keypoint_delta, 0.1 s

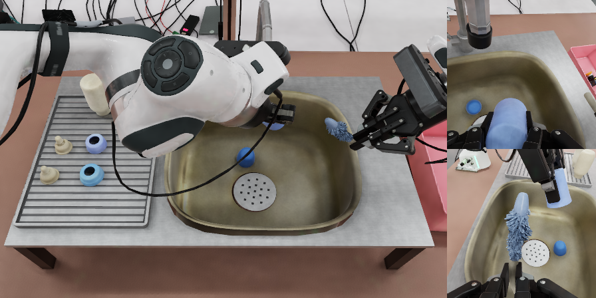R 248 564 399, -69 72 -6, -16 -7 98, 12. L 93 557 453, 44 78 44, 88 -28 -37, 44. Camera 873, 0 83 56, 100 0 0

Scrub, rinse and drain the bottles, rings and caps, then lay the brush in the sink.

R519481479518518526528522502 L491540548471492536545461516
